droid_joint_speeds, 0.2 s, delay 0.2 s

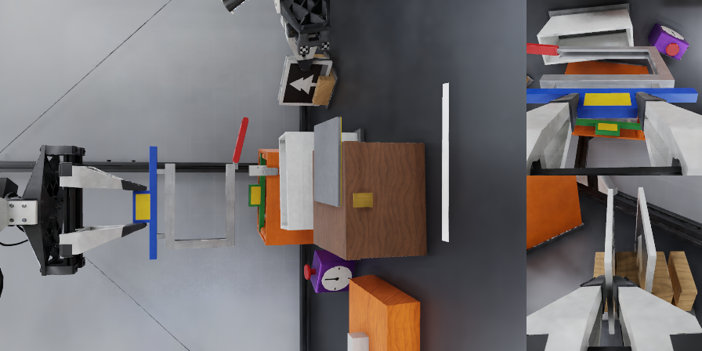R joints -37 26 62 13 -74 -2, 262 -170 55, 73 65 -22, 67 -75 1, 4. L joints 22 19 -36 1 107 112, 167 52 305, 1 0 -100, 0 100 0, 40. Camera -297 11 227, 98 1 -17, -17 0 -98

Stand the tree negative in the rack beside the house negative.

[0.00, 0.02, -0.02, 0.00, -0.01, 0.00, 1.00, 0.00, 0.00, 0.00, 0.00, 0.00, 0.00, 1.00]
